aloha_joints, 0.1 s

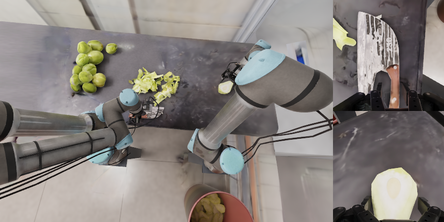R joints 61 -63 101 -101 -85 11, 486 -388 26, -36 30 -88, 65 76 0, 87. L joints 32 -108 156 -138 -90 -151, 235 177 23, 0 0 -100, -100 -5 0, 40. Camera 5 6 896, 30 1 -95, 7 -100 2
[0.551, -1.888, 2.719, -2.401, -1.570, -2.636, 0.46, 1.072, -1.091, 1.765, -1.762, -1.476, 0.184, 1.00]

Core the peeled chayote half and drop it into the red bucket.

[0.550, -1.876, 2.724, -2.420, -1.570, -2.636, 0.46, 1.073, -1.088, 1.772, -1.770, -1.475, 0.185, 1.00]
